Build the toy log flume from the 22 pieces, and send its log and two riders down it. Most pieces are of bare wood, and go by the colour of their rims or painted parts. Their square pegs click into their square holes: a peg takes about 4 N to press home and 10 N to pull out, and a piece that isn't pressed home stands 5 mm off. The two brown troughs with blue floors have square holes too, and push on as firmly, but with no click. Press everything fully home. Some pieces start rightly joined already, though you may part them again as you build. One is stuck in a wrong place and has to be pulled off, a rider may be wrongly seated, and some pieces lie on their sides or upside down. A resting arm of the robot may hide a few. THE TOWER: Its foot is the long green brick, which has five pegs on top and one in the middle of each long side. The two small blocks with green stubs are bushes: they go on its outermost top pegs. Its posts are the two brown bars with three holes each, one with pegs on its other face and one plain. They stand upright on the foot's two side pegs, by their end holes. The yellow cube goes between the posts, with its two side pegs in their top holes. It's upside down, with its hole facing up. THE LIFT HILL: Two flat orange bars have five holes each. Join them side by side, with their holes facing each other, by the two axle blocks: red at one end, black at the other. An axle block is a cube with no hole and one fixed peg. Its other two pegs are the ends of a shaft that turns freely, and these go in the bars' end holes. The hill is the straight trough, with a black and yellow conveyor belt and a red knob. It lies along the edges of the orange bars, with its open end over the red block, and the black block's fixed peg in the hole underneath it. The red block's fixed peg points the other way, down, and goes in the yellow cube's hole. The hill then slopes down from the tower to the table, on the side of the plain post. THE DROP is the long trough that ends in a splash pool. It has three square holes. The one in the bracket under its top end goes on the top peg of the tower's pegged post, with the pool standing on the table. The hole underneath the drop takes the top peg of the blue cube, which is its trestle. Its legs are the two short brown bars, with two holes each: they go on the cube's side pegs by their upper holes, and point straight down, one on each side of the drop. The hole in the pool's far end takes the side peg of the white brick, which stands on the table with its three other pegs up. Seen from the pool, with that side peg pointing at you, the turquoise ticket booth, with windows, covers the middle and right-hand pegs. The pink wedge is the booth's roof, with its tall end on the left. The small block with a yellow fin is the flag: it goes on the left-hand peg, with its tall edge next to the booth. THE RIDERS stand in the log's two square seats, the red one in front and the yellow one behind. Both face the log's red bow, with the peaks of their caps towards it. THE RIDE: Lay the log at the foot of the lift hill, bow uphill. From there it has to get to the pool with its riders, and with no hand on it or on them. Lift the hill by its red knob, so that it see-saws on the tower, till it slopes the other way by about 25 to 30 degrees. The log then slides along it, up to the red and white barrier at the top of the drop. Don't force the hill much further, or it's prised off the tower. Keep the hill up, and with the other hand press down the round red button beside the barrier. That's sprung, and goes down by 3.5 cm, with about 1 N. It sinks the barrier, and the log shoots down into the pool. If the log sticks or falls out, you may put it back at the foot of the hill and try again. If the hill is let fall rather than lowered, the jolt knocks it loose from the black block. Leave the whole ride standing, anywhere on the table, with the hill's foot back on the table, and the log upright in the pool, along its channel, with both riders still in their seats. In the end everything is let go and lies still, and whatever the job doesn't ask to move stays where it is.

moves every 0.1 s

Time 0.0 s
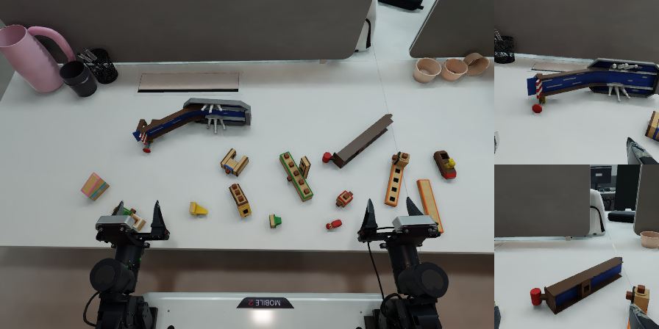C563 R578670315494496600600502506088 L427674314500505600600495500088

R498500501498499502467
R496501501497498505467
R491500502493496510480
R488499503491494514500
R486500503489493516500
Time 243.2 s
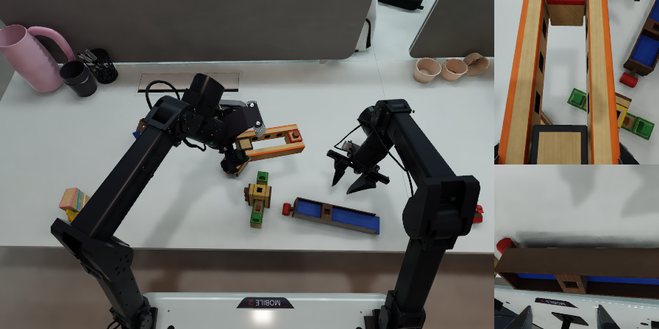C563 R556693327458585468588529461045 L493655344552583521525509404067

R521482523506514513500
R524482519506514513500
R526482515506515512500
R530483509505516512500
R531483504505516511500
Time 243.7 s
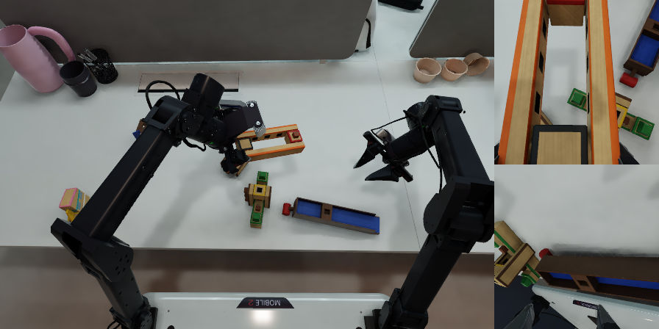C563 R570685336435576491566549443045 L493655344552583521525509404067

R531484497505516511500
R530485491504516510500
R529487485504517510500 L505502500
R527489482504517510500 L510504500500502500490
R523492477503518509500 L519510499500504499490
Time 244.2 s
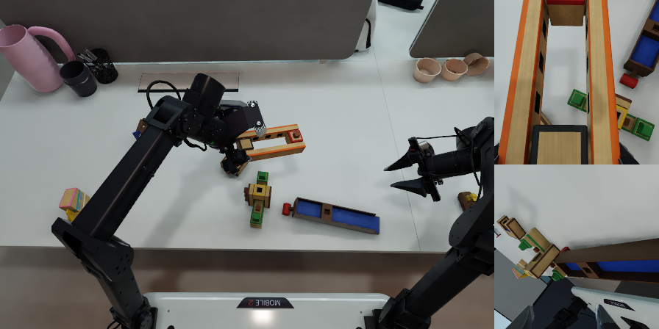C563 R584681329425565513539559429045 L495656344552583521524509403067

R520495474503517509500 L528515498499507499490
R514498471502517508500 L534517496499508498490
R510500469501517508500 L536517494499508498490
R504502468501517508500 L536515493499508497490
R501504468501517508500 L536516492499508498490
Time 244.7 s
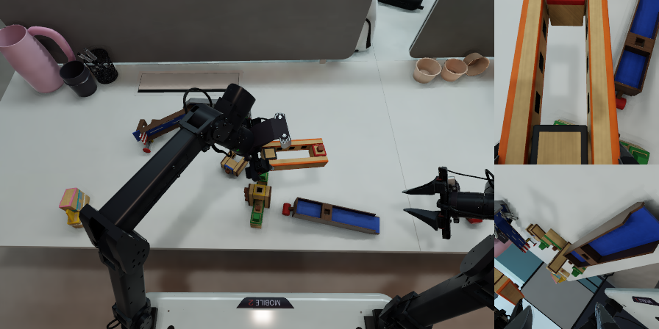C563 R589681313424555535509562422045 L510664341555582512513506401067

R496506469501517508500 L535516491499507498490
R493507470502517508500 L535516489499507497490
R492506476502514506500 L534516488499507497490
R492505482502512505500 L533517487499508498490
R493504488502509504500 L532518485499508498490
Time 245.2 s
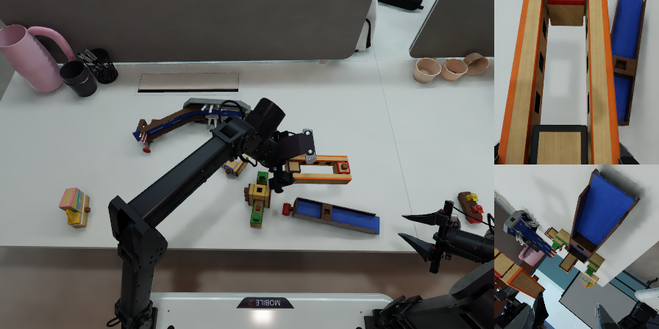C563 R585685301428547552484561422045 L525672336558581504501505400067

R494503491502507503500 L532517484499507498490
R495503492502507502500 L532516483499507497490
R494503492501507502500 L531518482498507498490
R494503493501506503500 L530518482498507498490
R494503494501506503500 L528517481499507498490
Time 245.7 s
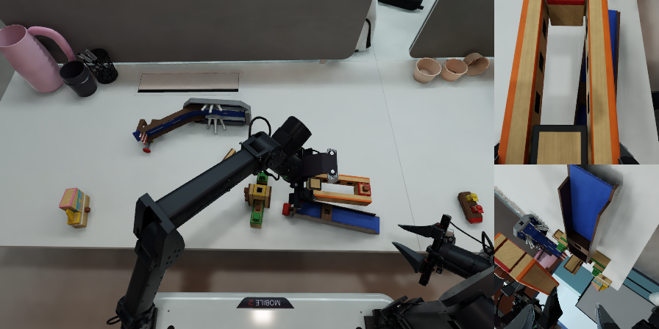C563 R582687296432544559473561425045 L538680327559580496490503401067

R493504494501507503500 L523512485499506498490
R493504494502507503500 L518509488499504498490
R493504494501507503500 L513509491499503499490
R493504494501507503500 L511507493
R493504495501507503500 L510508492499503499490
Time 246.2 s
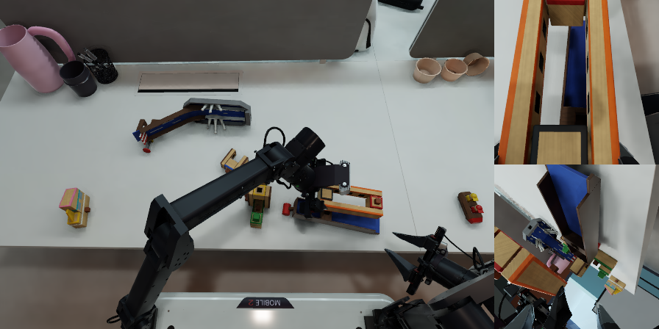C563 R578690293437540566463559429045 L545684323560579493484503401067

R493504496502506503500 L510508492499503499490
R495502498502505502500 L510510492499503499490
R497501499501503501500 L510509492
L509510491499502499490
L509511492499503499490
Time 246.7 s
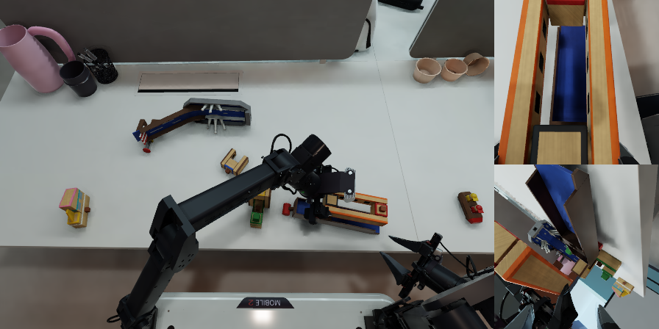C563 R576691292439539570459559431045 L548687320561579490481503402067

L507512493
L506511494
L504509496
L503508498
L502509498
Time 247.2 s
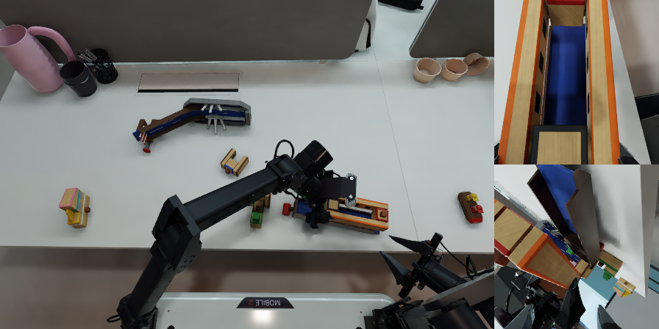C563 R576691292440538570458559431045 L550691318561579489480502402067

L501509499
L501508499
L501506499
L502504499
L502503500
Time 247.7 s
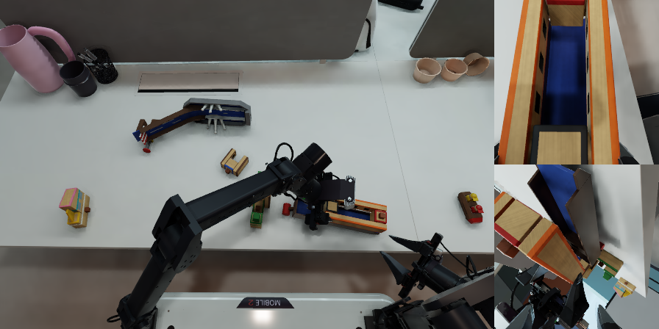C563 R576691292440538570458559432045 L549693318561579489480502402067

L502502500
L501502499
L501502499
hold
hold
hold
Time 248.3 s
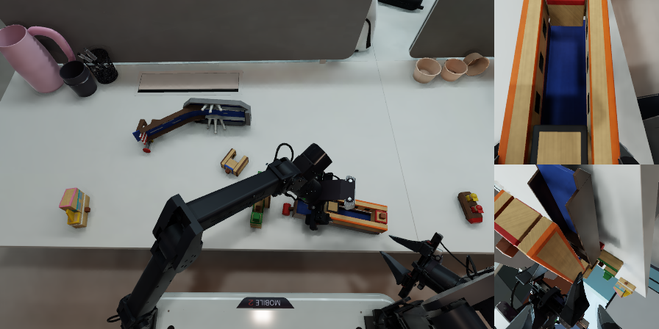C563 R576691292440538570458559432045 L550694318561578489479502402067

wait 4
L500500501
L499500502
L498502502
L499502502
L499503501
L500503500
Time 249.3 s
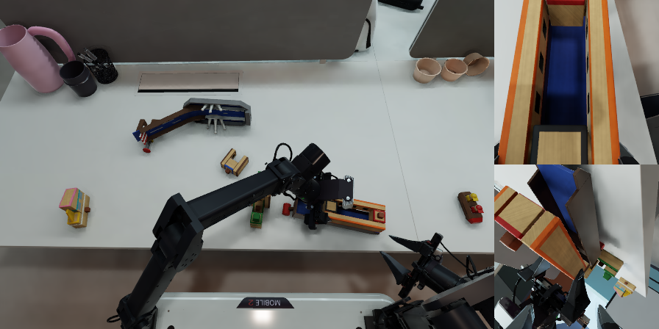C563 R576690292440538570458559431045 L549695318561579489480501402067

L500503499
L500503500
L500503500
L500503500
L499503500
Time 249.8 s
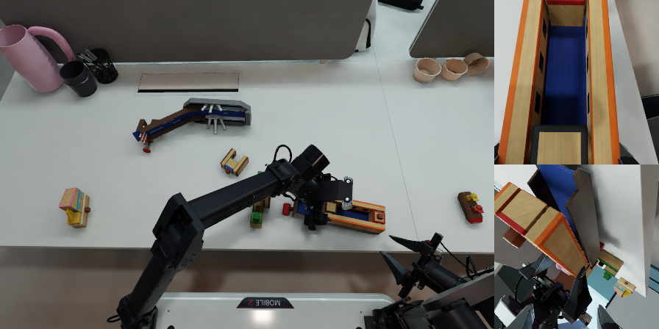C563 R576690292440538570458559431045 L549696318561578488480501402067

L499502501
L499502501
hold
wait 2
L496508500500500503490
L494516499499499505490
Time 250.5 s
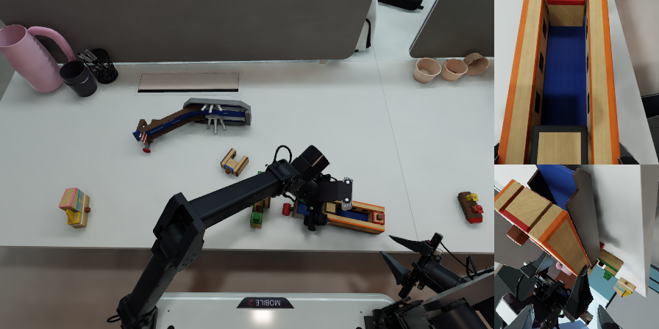C563 R576690292440538570458559431045 L549697318561578488480501402067

L493518499499499506490
L491521499499499506490
L484530497498498510490
L476542495496497515490
L472549493496497518490
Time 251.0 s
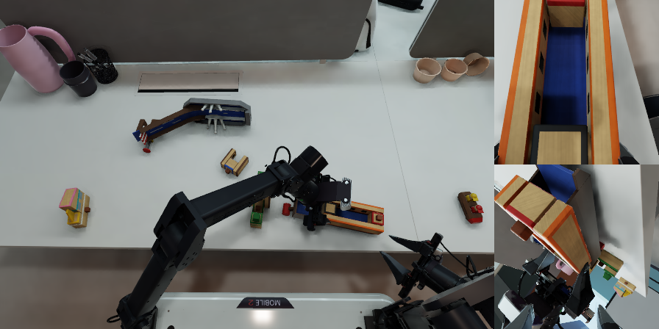C563 R576690292440538570458559431045 L549698318562577487479500402067

L473548493496497518490
L474545494497497518490
L474544495497497518490
L474545495497497518490
L482532496499498514490
L489519498501498509490
